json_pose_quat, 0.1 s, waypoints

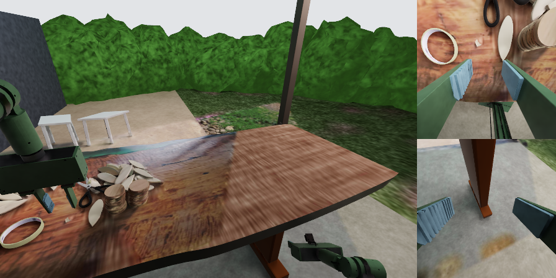R 684 -388 -306, 74 2 -67, 2 -100 -1, 86. L 503 361 98, 15 5 -99, 30 -95 0, 45. Base. Camera 132 -1 456, 90 0 -44, 0 -100 0
{"right": {"position": [0.684, -0.388, -0.306], "rotation": [0.010, -0.914, -0.006, -0.405], "gripper": 0.086}, "left": {"position": [0.503, 0.361, 0.098], "rotation": [0.014, -0.985, -0.153, -0.077], "gripper": 0.045}, "base": [0.000, 0.000, 0.000]}

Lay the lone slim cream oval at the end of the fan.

{"right": {"position": [0.684, -0.389, -0.306]}, "left": {"position": [0.534, 0.336, 0.051], "rotation": [-0.001, -0.992, -0.122, -0.020]}}
